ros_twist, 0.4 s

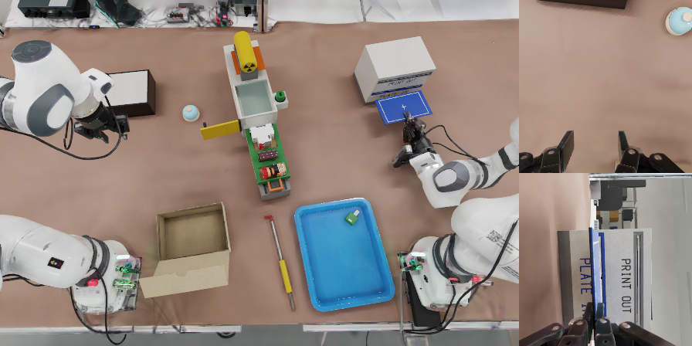R 500 -511 75, 98 18 0, 0 1 100, 3. L 333 445 252, 0 0 -100, 22 -98 0, 46. Camera -86 18 1053, 35 1 -94, -1 -100 -1

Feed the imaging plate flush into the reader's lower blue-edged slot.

right_twist: {linear: {x: 0.020, y: 0.002, z: -0.001}, angular: {x: -0.01, y: -0.02, z: 0.04}}
right_gripper: {position: 0.000}
left_twist: {linear: {x: 0.000, y: 0.000, z: 0.000}, angular: {x: 0.00, y: 0.00, z: 0.00}}
left_gripper: {position: 0.046}
